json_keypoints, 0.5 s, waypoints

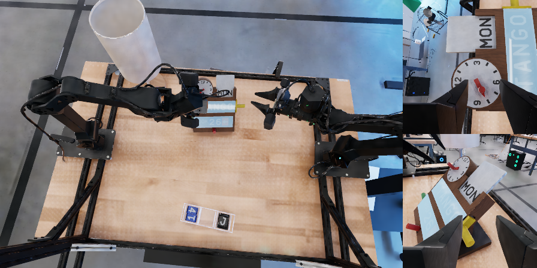R 165 -140 180, 37 89 -26, 93 -37 7, 31. L 151 60 200, 65 -47 -60, -70 -6 -71, 31. Camera -241 29 905, 34 2 -94, 7 -100 0
{"right": {"points": [120.0, -246.6, 211.5, 141.0, -130.4, 178.3, 188.3, -149.2, 181.6]}, "left": {"points": [73.6, 115.8, 272.4, 133.6, 58.4, 182.2, 169.1, 61.4, 218.0]}}

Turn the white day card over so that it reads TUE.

{"right": {"points": [194.3, -206.4, 201.8, 181.7, -84.4, 204.9, 226.7, -90.0, 180.5]}, "left": {"points": [73.6, 115.9, 272.4, 133.3, 58.3, 181.9, 169.5, 61.4, 218.5]}}
